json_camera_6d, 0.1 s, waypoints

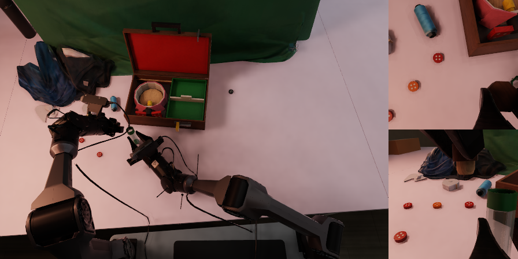R -216 28 927, -66 -64 39, 75 -57 33, 28. L -274 -17 861, 20 -4 98, 96 19 -19, 26. Camera 903, -2 -42 -91
{"right": {"position": [-0.216, 0.028, 0.927], "rotation": [-0.008, -0.515, -0.857, 0.753, -0.567, 0.334], "gripper": 0.028}, "left": {"position": [-0.274, -0.017, 0.861], "rotation": [0.178, -0.981, -0.074, 0.964, 0.189, -0.189], "gripper": 0.026}}

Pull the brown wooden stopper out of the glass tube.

{"right": {"position": [-0.216, 0.028, 0.927], "rotation": [-0.003, -0.511, -0.860, 0.755, -0.565, 0.333], "gripper": 0.017}, "left": {"position": [-0.312, 0.019, 0.920], "rotation": [0.196, -0.959, -0.202, 0.974, 0.215, -0.072], "gripper": 0.019}}
